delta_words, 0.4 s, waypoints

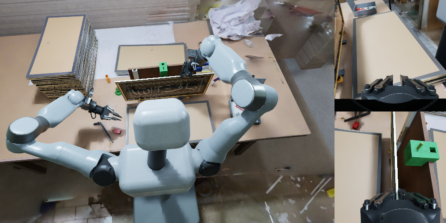R 61 899 708, -43 90 13, -10 -19 98, 10. L -310 1077 532, 77 63 -10, -19 8 -98, 18. Camera 1215, -1 88 47, 100 1 0

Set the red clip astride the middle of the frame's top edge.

R tipaway 0 close 10 L left 85 down 99 near 25 tipnear 3 cw 2 tipleft 5 close 1
